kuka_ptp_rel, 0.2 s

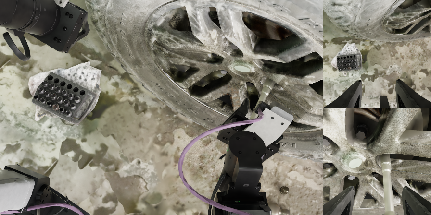R joints 32 95 31 44 21 21, 388 -58 446, 93 16 -33, 8 -97 -22, 51. L joints 12 74 91 -79 6 11, 275 269 632, 48 -1 -88, -2 -100 0, 35. Camera 68 -33 1138, 30 19 -93, 54 -84 0

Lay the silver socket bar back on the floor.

R: PTP_REL {A1 0.36, A2 0.75, A3 -0.22, A4 -0.80, A5 1.49, A6 -1.59}
L: GRIP(35.7)
